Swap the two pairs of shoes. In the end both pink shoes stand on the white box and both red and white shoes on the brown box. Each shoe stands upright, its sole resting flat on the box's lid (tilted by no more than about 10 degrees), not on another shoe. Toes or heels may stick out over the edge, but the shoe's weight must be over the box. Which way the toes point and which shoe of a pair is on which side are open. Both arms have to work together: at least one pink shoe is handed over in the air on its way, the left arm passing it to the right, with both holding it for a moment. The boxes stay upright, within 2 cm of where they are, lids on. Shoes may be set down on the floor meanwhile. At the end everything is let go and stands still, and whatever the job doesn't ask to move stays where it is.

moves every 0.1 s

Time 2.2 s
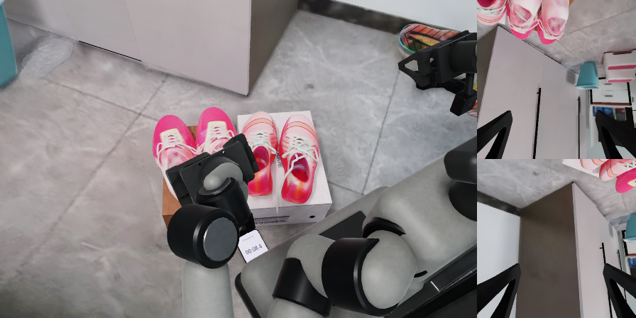C556 R593638405460563567413497450089e671650340 L485639342465564568413505450089e501650241

R500502503498496503500 L496503500503502496500
R500505506496493506500 L493509500505505491500
R501507512493489510500 L486516502507509486500
R498507514492486513500e491519516 L482517506510512483500e498530516
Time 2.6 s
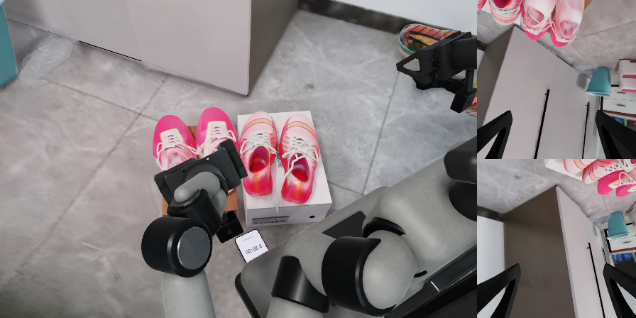C556 R592641407448563557420487442089e671652341 L482643343477563574411518458089e502654242

R495507516492486514500e489519520 L481518512510512483500e493529522
R491504515493485514500 L483516518510512484500
R486505516492485514500 L485518524507512485500
R480506516492486514500 L487520529505512486500
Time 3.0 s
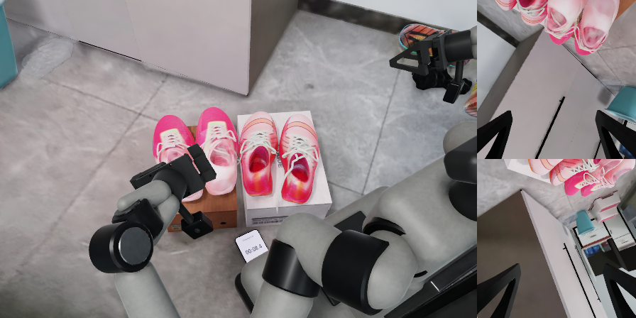C556 R588646413425557534440463429089e666659350 L474653350506557582413543476089e498664251

R473505517492487513500 L489519534502511488500e475492520
R468505517492488512500e496492524 L490519538500510488500e471478515
R463504517493490510500e503477525 L492521539497509490500
R460508516493490506500 L494520539495507492500
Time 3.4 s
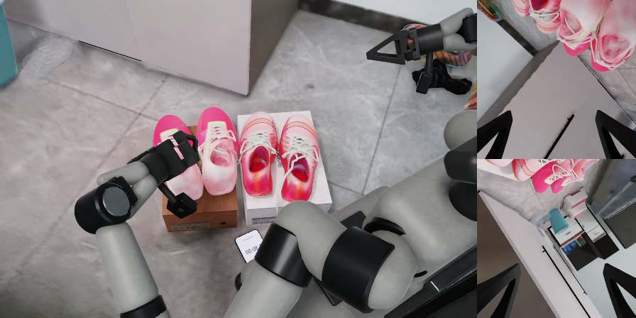C556 R574648419411544513461444426089e663658360 L470663365528554579420559489089e487658260

R460509513492492502500 L494513535495505495500
R463502514494494499500 L495509531494503496500
R469499511496496497500 L495506527494502497500
R475499510497497496500e488468526 L495504524494501498500
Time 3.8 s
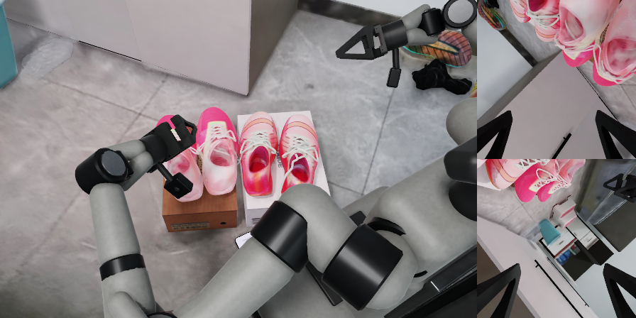C556 R557652423410544497470434431089e661642375 L469671379537559571424564486089e476644272

R478498509497498496500e484481522 L495503530492500498500
R479496508498498496500 L497506536489499497500
R476495508496498493500 L501506539485498497500
R471497509493498490500 L502503541483497498500
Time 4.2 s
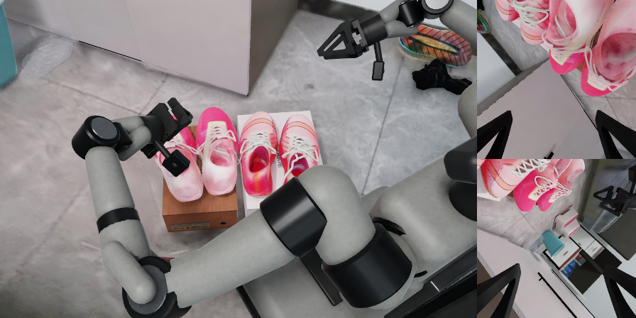C556 R548655426415552490465431436089e652635384 L466678392536572559428561469089e474637290

R469494507491498487500 L506500536481496499500
R469490504490497485500 L507497531480494499500
R474490500489498484500 L505496522480493501500
R478491499489500483500 L504496517480493502500
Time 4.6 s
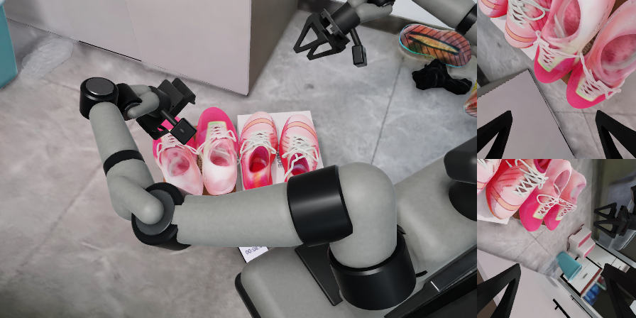C556 R538655427427565479452430447089e637626392 L466680401532586540432550447089e476626309

R483493496489501482500 L505496510480492503500
R485493495489502482500 L507496504479492504500
R486493493490503484500 L504497493480493507500
R487494492492505485500 L502498484481494510500
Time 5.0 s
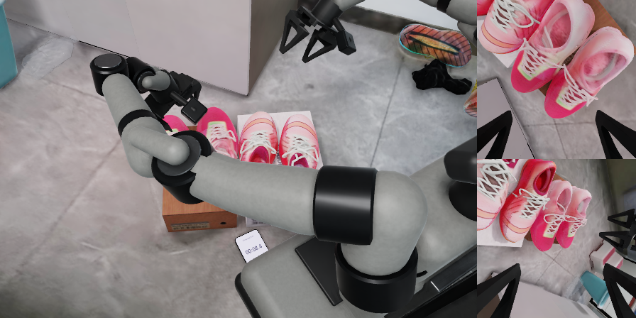C556 R532655424446578467431437464089e620609394 L468680400521597511437522425089e483613321

R487497490492507485500 L499504472488500514500
R486499490492509484500 L496507464495506516500
R484500488493511484500 L492511462503511515500
R482501486493513484500e493489495 L489514465508514514500
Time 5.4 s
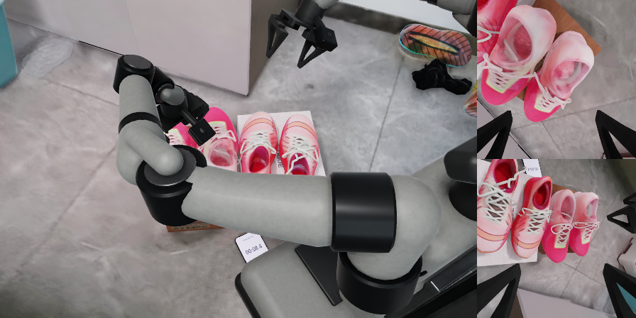C556 R526655420459584465414451484089e612601391 L467683387499600507426504433089e481605308

R481502483494514484500e496490495 L492515471510516511500
R479505480495515485500 L494517475510516509500
R478505480497516485500 L496520477510517507500
R475503480499517486500 L498522478510518506500
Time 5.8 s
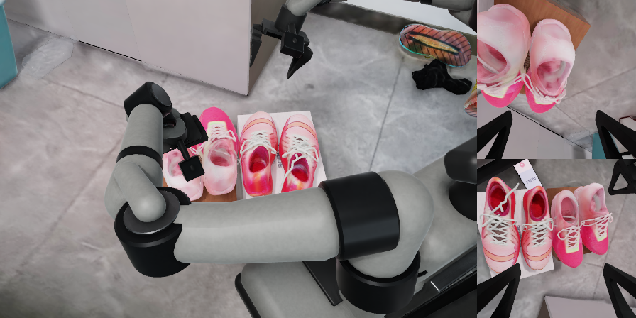C556 R517657414469589468405471510089e609596389 L464687380487596526411500455089e478604293

R479501484500512490500 L499518483507513504500e495509473
R485501487500508493500e491496498 L501514486504509502500e497508481
R494502494500505496500e497500500 L502508494503504500500
R499501497 L503505497
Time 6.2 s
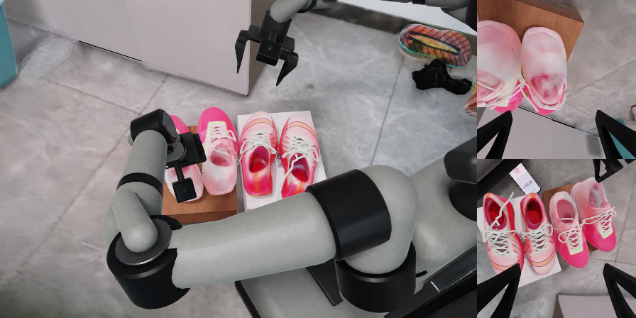C556 R512657410473592471405478521089e606594387 L463692375486593533406499465089e477607286

L503503499
L504502500
L504502500
L504502499
L503501500
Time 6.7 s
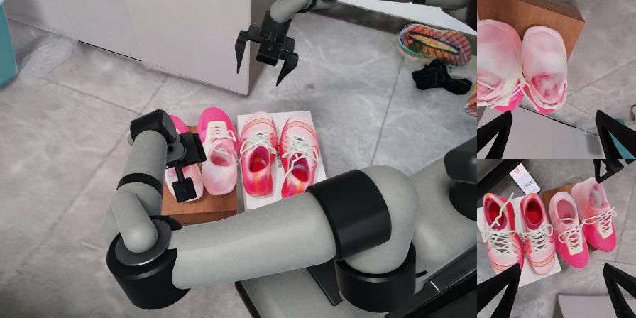C556 R512657409473592471405478521089e606594387 L463692376487593533406499466089e477607286

L502501500
L501501499
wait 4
L501510504504500501500
L501520508508500503500
L502534509512500505500
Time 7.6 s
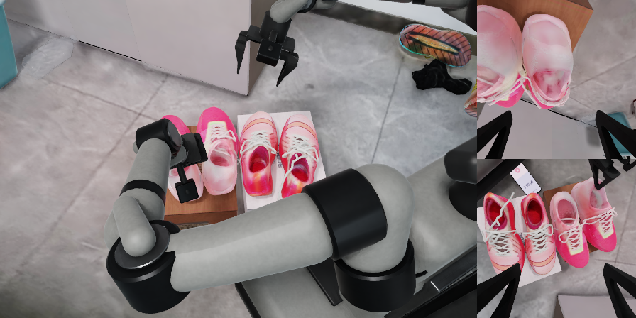C556 R512657409473592471404479520089e606594387 L463696380484589543406500465089e476610285

L502543508515500505500
L503547507515500505500
L503546507515500505500
L503540507513500505500e498539498
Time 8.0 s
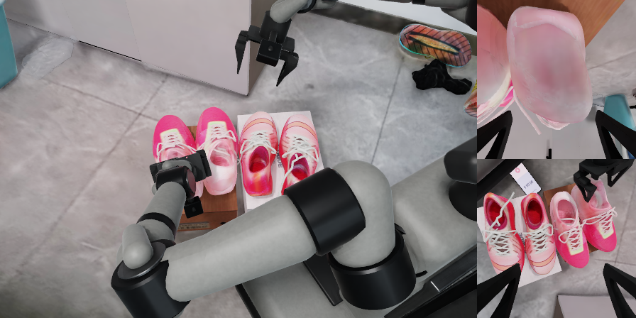C556 R512657409473592471404479520089e606594387 L463712384477575562406500465089e475621284

L503536505511500504500e499538499
L502526503508499503500
L502518502504500502500
L498508502502500502466
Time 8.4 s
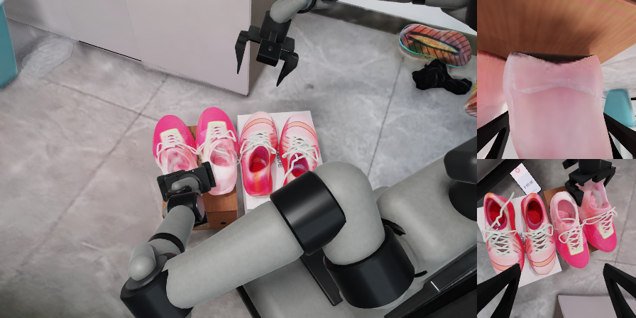C556 R512657409473592471404479520089e606594387 L464721385475567569406501465085e475631284

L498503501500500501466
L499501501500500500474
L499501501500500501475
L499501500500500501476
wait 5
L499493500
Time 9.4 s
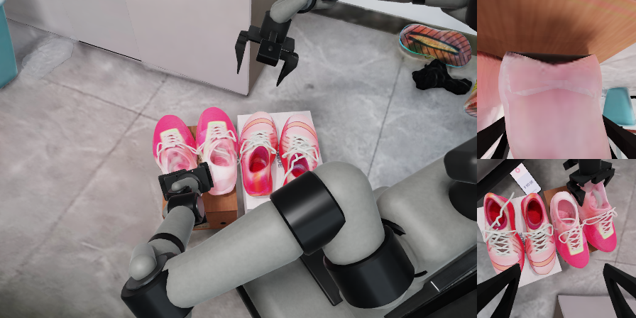C556 R512657409473592471404479520089e606594387 L464721385474567570406501465080e475630284

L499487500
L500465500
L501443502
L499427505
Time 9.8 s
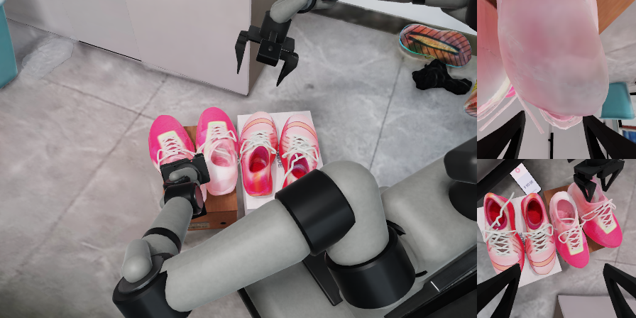C556 R512657409473592471404479520089e606594387 L465710385475567570406501465061e475623281

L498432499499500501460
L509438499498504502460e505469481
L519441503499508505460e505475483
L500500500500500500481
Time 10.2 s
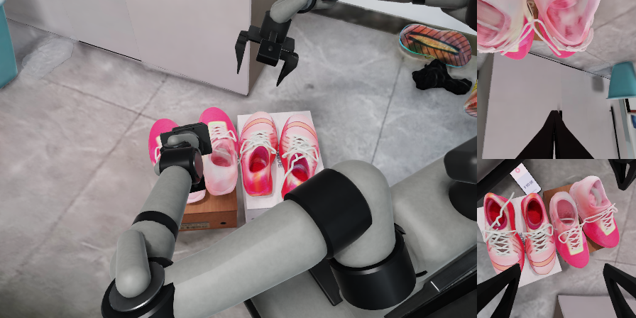C556 R512657409473592471404479520089e606594387 L468682388476564573404498471000e477610275

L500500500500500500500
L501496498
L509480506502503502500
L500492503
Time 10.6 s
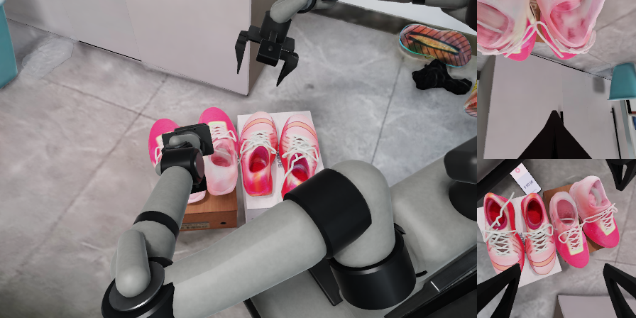C556 R512657409473592471404479520089e606594387 L469682388476565572404497471000e477610275

hold
hold
L499502495496500498540
L497505492492499497540
L493508485485498494540
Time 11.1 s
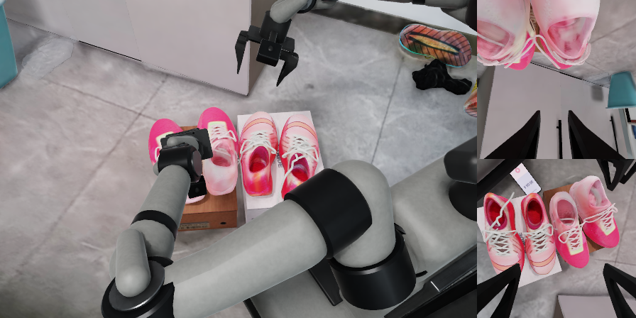C556 R512657409473592471404479520089e606594387 L468686385478572565405498470036e477610276

L492506484480497493540
L491506483478497492540
L493507483479498492533
L495505488485498494516
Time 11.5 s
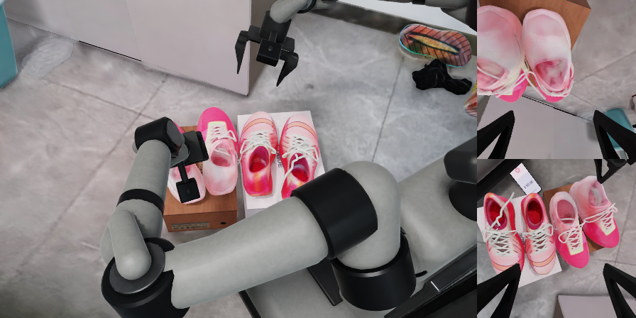C556 R512657409473592471404479520089e606594387 L464690376485591540406499466087e476609281

L498503493490499496506
L501500498495500498500e497507505
L500498501e498505501
L502500500
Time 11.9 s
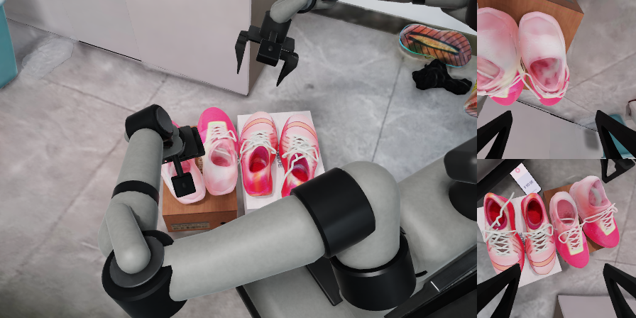C556 R512657409473592471404479520089e606594387 L462688377485593535407499464089e475611283

L505504497
L504502498
L503502498
L502502498
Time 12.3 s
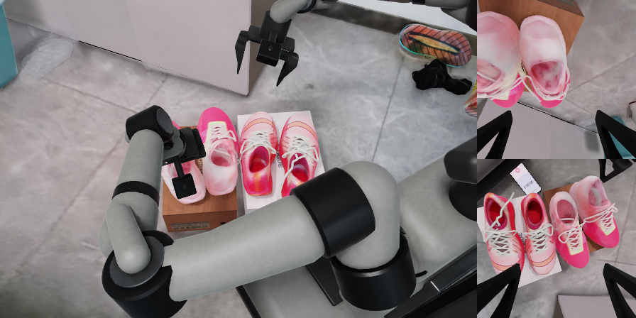C556 R512657409473592471404479520089e606594387 L463689376486593534407499465089e475611283

L502501499
L502501499
hold
hold
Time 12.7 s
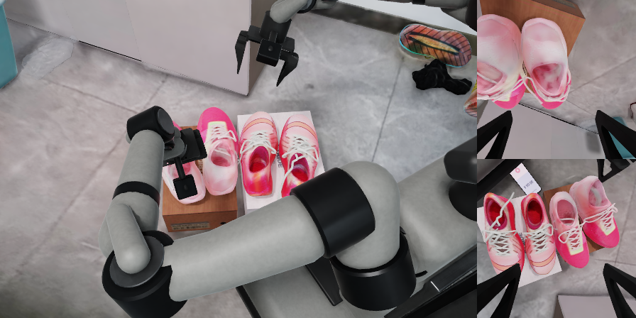C556 R512657409473592471404479520089e606594387 L463689376486593534406499465089e475611283

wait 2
L501507499501500500500
L502515498503500499500
L502527500507500501500
L499533502510499504500
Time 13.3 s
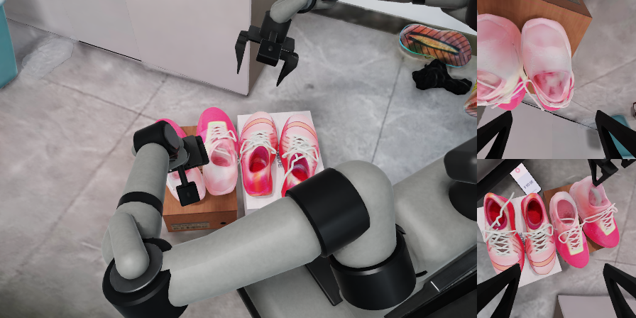C556 R512657409473592471404479520089e606594387 L464696377485590541406500465089e475614282

L502536504512499504500
L502535506513500504500
L501535507514500505500
L502535508514500505500e500534494
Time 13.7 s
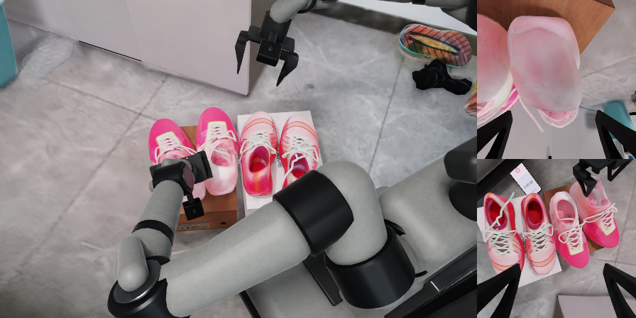C556 R512657409473592471404479520089e606594387 L464710380478579557406500465089e475623279

L503534507512500504500e501536495
L503531506512500503500
L502522506509500502500
L499515504506499502500
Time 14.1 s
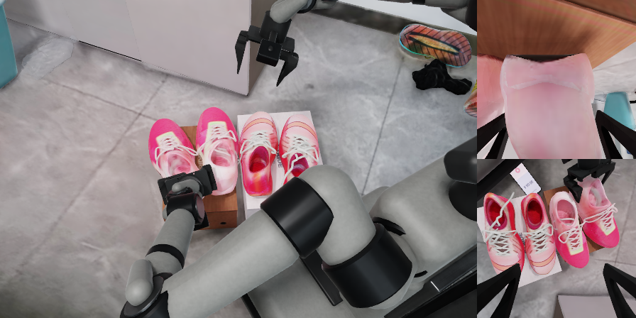C556 R512657409473592471404479520089e606594387 L466721382476570568406501465089e475634278

L498506503503500501466
L498501502501500501466
L498499502501500501474
L497498502501500501475
L498498502501500501475
L497498502
L498499502
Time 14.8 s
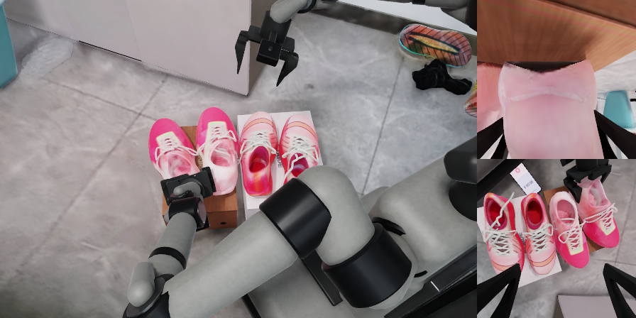C556 R512657409473592471404479520089e606594387 L466722382475568569406501465080e476636278

L498499502
L498498502
L498499501
L498499501
L498499501
hold
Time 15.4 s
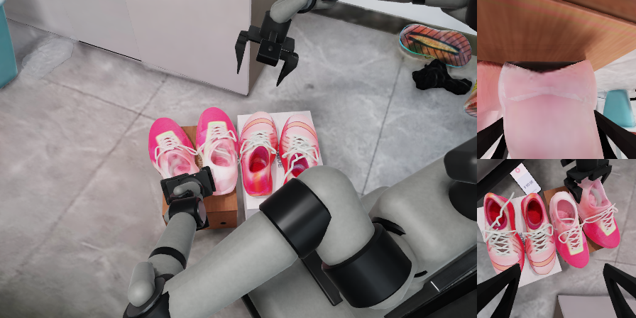C556 R512657409473592471404479520089e606594387 L466722383475568569406501465080e476636278

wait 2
L499493500
L499487499
L501466499
L502445501
L501431503
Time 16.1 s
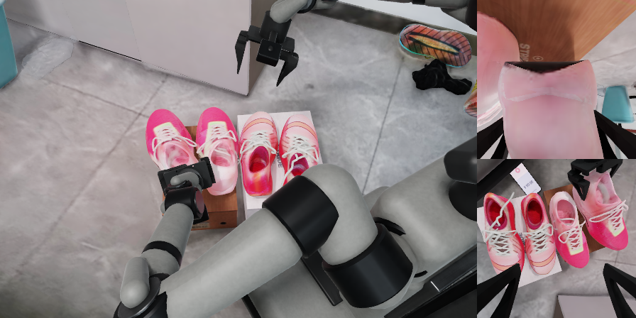C556 R512657409473592471404479520089e606594387 L466708383475568569406502465080e475626275

L499431501
L508437501499504502490
L518440504499508504490e505469489
L540458509499515506490e502486495
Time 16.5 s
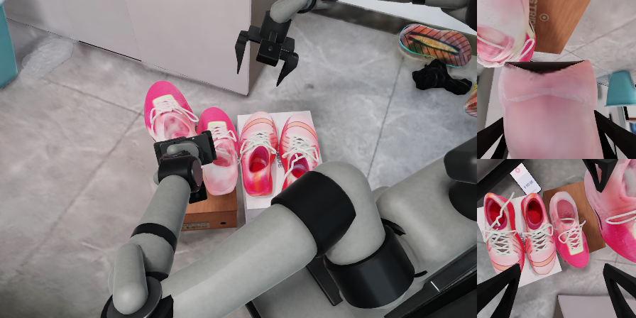C556 R512657409473592471404479520089e606594387 L470683384478567571404497472080e476612272

L556480510497520507490
L564496509495522507490
L565496512497522507490
L561492513499521507490
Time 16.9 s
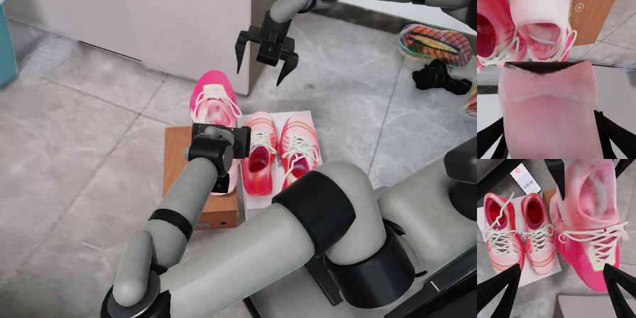C556 R512657409473592471404479520089e606594387 L490681387489570571401487498080e475615274

L557492512498520507490
L542494508498515505490
L531495505499510502490
L516497502500505501490e501495507
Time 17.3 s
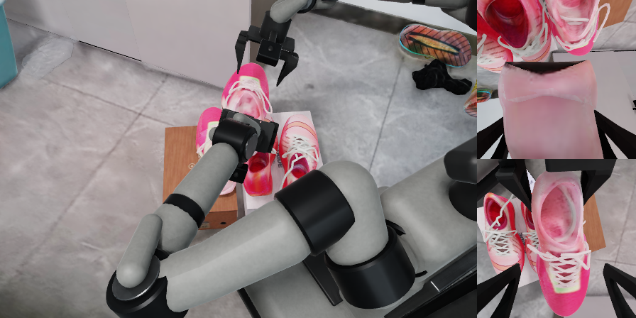C556 R512657409473592471404479520089e606594387 L506679392498570571404479518080e474620281

L508499499e501492502
L503497500
L501496502
L502497501
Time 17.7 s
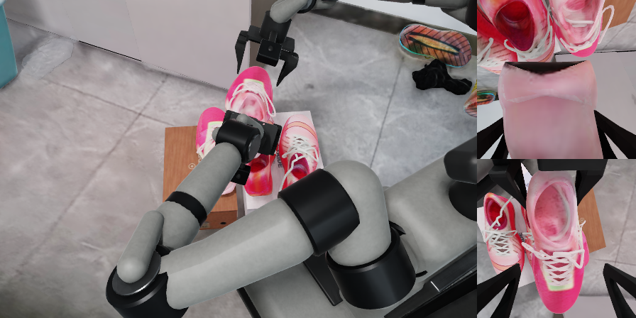C556 R512657409473592471404479520089e606594387 L507679391499571570404479520080e474619282

L502497501
L502498500
hold
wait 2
R494505499500493501500
